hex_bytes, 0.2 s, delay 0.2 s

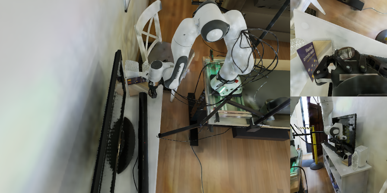R 51 1195 635, -6 100 -5, 22 -4 -97, 72. Camera 1309, 0 89 45, 100 0 0

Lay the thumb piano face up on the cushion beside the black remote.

8BA72D7EF7F28197C5A21
